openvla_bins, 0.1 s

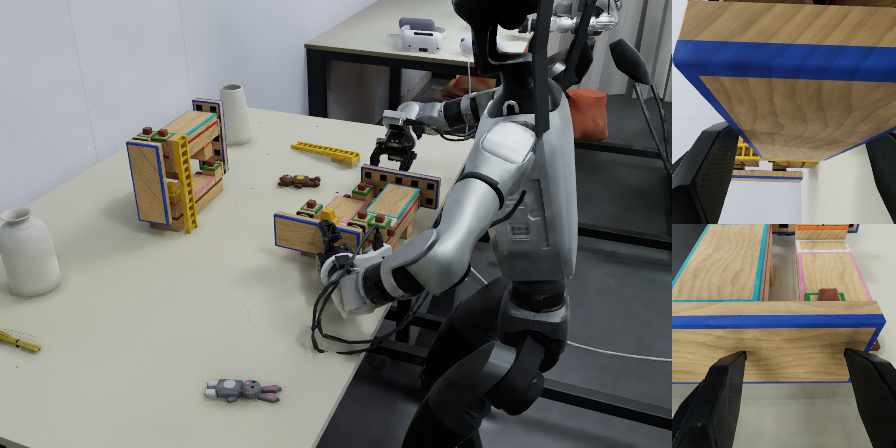R 100 -102 1321, -37 73 -58, -92 -19 35, 50. L -18 29 1117, -28 -47 84, 1 87 49, 64. Camera 638, 0 -87 -49

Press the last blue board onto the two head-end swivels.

127 129 126 127 126 128 155 131 126 131 130 132 128 69
